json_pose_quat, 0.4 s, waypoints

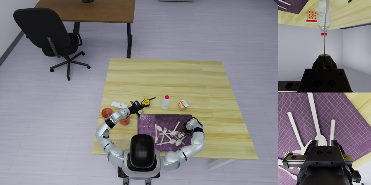R 272 -299 41, 2 7 -100, -67 -74 -6, 29. L 371 25 222, 58 -75 -32, 79 61 -1, 1. Camera -184 20 1184, 57 4 -82, 9 -100 1
{"right": {"position": [0.272, -0.299, 0.041], "rotation": [0.036, -0.934, 0.356, 0.005], "gripper": 0.029}, "left": {"position": [0.371, 0.025, 0.222], "rotation": [0.523, 0.355, 0.730, -0.260], "gripper": 0.001}}

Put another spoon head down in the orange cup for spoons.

{"right": {"position": [0.268, -0.319, 0.041], "rotation": [0.003, -0.931, 0.364, -0.001], "gripper": 0.030}, "left": {"rotation": [0.526, 0.354, 0.729, -0.256], "gripper": 0.000}}
